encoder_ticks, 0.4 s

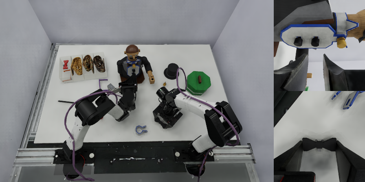R joints 33 87 49 -51 0 76, 173 -153 26, 0 0 -100, 69 72 0, 69. L joints -50 123 50 77 -56 -87, 406 6 128, 99 10 4, -4 0 100, 27. Camera -170 17 962, 50 -3 -87, -2 -100 3
2421,3036,2600,1464,2044,2918,69,1474,3445,2616,2929,1414,1061,27

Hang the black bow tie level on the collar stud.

2421,3005,2681,1353,2042,2917,28,1474,3445,2616,2929,1414,1061,28
